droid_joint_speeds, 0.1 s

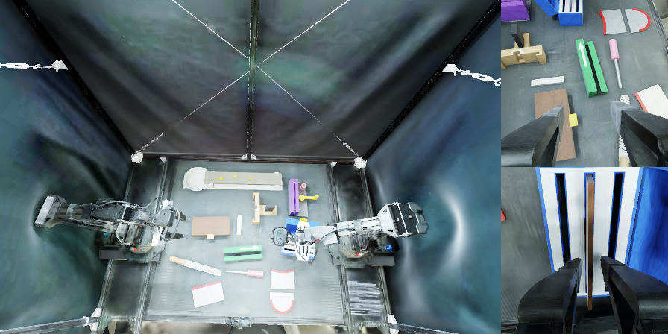R joints 4 -13 45 0 58 12, -20 -234 83, 1 -2 -100, 99 -13 1, 17. L joints -4 -52 40 0 50 0, -12 215 313, -5 -78 -62, -100 7 0, 40. Camera -218 -1 1239, 44 -1 -90, 2 -100 2

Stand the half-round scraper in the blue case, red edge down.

[0.36, 0.01, -0.36, -0.01, 0.31, 0.35, 0.71, -0.05, 0.00, 0.00, 0.10, 0.01, -0.09, 0.36]
